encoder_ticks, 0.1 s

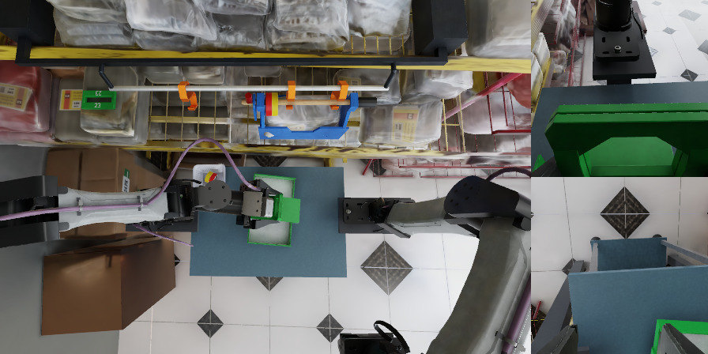R joints 150 85 88 -80 0 -29, -252 -166 235, -19 11 -98, 2 99 11, 43. L joints -82 69 12 33 13 2, 9 -18 113, -10 -91 -39, -99 8 6, 64. Camera 0 -4 775, 13 2 -99, 1 -100 -2
3753,3012,3048,1133,2048,1714,43,1117,2827,2182,2424,2198,2070,64

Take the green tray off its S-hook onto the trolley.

3753,3012,3048,1133,2048,1714,44,1202,2986,2257,2517,2586,2234,23
